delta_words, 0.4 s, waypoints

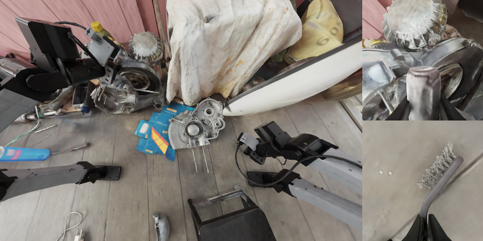R 328 557 23, -16 99 -5, 64 14 76, 7. L -267 300 350, 17 56 81, 78 43 -46, 26. Camera 612, -2 94 34, 100 2 0

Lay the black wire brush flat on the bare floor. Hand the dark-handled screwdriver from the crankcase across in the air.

R right 49 up 19 away 22 tipnear 1 ccw 9 tipleft 2 close 7 L right 34 up 41 away 9 tipaway 4 cw 2 tipright 4 close 26
